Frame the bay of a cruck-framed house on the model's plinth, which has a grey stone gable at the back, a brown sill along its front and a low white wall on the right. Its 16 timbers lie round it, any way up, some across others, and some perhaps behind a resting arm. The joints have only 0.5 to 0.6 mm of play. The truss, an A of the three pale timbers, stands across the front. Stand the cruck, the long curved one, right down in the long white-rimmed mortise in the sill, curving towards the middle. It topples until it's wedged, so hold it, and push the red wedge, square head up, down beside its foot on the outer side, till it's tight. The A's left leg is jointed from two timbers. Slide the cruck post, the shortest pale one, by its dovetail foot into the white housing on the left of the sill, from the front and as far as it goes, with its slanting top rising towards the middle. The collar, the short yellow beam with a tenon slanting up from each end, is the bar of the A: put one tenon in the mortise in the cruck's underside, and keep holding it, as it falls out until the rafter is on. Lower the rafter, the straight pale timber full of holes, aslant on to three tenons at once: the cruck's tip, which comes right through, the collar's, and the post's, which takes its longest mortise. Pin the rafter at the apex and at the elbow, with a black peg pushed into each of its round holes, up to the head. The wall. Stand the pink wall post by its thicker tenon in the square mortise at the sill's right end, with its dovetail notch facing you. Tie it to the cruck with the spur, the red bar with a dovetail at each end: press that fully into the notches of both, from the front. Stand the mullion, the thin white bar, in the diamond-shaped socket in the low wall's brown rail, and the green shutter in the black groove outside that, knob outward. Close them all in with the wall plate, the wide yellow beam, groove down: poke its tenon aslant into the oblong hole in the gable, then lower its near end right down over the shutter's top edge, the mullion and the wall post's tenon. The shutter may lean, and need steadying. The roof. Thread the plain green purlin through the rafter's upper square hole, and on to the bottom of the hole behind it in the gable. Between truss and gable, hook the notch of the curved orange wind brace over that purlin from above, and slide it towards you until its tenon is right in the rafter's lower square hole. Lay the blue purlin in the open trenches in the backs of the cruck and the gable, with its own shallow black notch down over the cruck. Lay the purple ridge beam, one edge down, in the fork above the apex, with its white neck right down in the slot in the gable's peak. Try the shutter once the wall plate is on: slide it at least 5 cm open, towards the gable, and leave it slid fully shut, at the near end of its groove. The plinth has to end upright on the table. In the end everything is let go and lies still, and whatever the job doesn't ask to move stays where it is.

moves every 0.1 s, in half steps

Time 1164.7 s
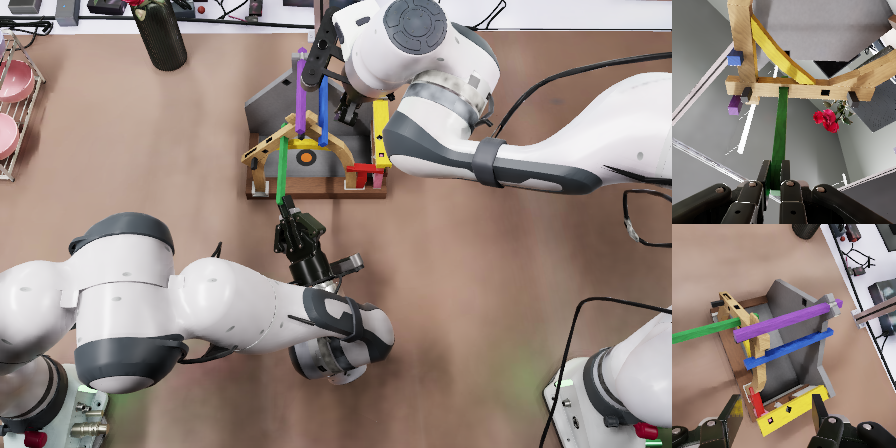C564 R504685408481587545534463586061e614616310 L474729382465465587432573501011e436656304

L502502542
L503502537
L502502530
L502502527
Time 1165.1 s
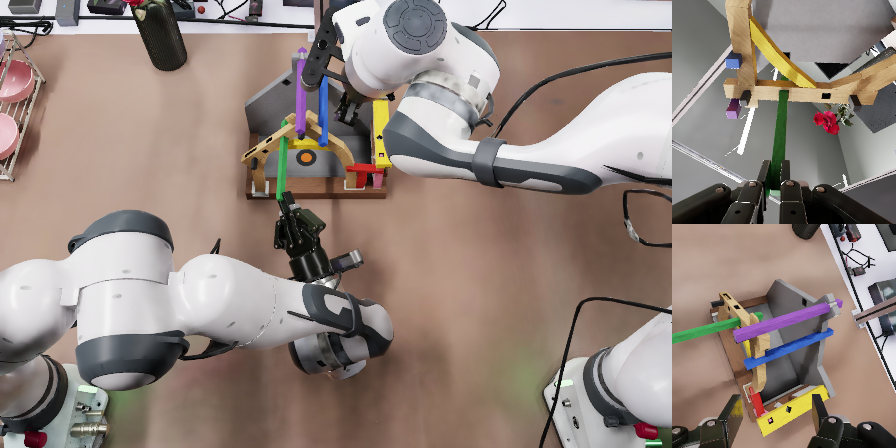C564 R504685408481587545534463586061e614616310 L474729384465465587432573502011e436656305

L504502524
L503502521
L504502517
L504502512
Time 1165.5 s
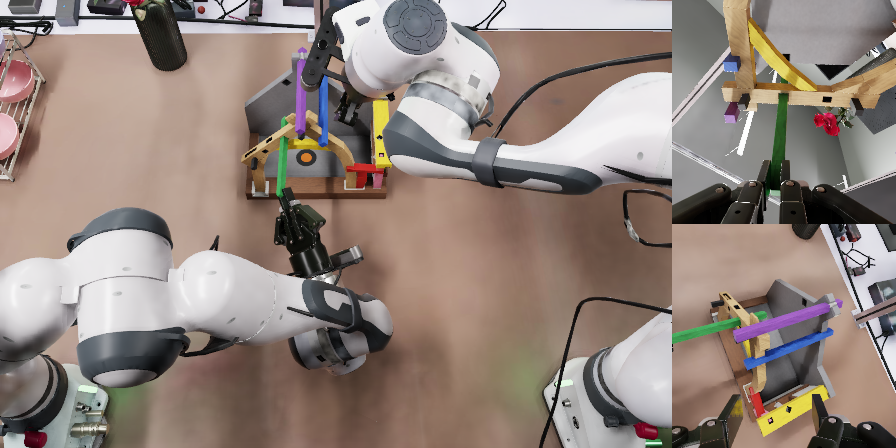C564 R504685408481587545534463586061e614616310 L474729386465466587432573501011e436656306

L503502507
L502502497
L505502484
L504502479
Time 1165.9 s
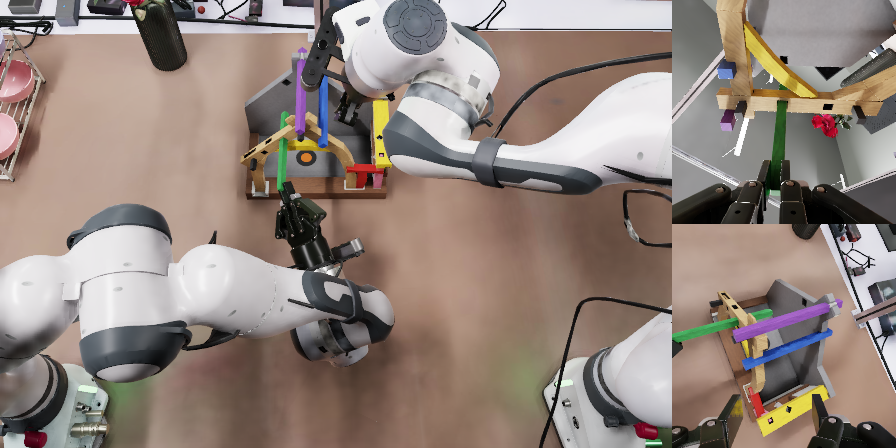C564 R504685408481587545534463586061e614616310 L475729389464467587432573500011e436657307

L503502481
L500500481
L498498485
L497496489
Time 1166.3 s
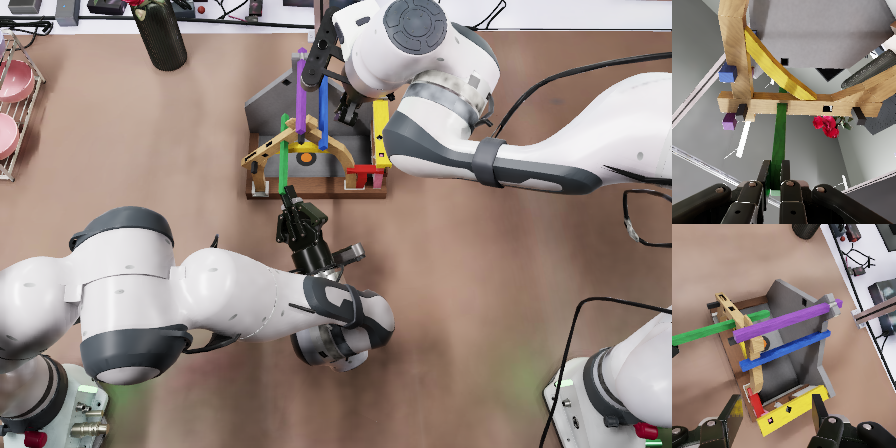C564 R504685408481587545534463586061e614616310 L475730387465466587431573500011e436657307

L495496492
L495494497
L495494497
L495494497
L495494497499498497490
L495494497
